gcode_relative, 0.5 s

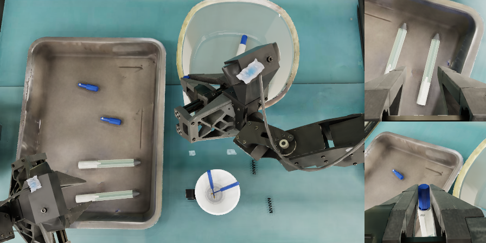R 73 -14 216, 64 59 -49, 53 -80 -29, 11. L -101 165 130, 28 -56 -78, -94 -33 -10, 31. Camera -157 -4 812, 26 0 -97, 1 -100 0

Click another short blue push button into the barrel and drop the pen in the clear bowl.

T1 G91 G1 X47.5 Y-30.1 Z-0.3 A0.5 B13.2 C-8.6 S0.0
T2 G91 G1 X2.2 Y4.5 Z-31.8 A14.1 B6.9 C1.6 S30.7
